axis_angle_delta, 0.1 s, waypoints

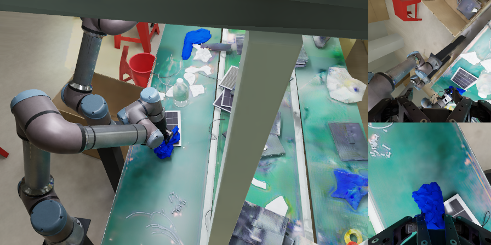R 333 215 86, 15 -3 -99, -88 44 -15, 33. L 164 701 398, -26 -81 -53, 73 19 -65, 87. Camera 543 -616 1320, -8 61 -79, 99 13 0

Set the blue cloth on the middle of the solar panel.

right position: 3.5 4.0 0.5; rotation: 0.03 -0.21 0.98 32.1; gripper: 0.0
left position: 0.0 0.0 0.0; rotation: -0.01 -0.01 1.00 0.2; gripper: 8.7
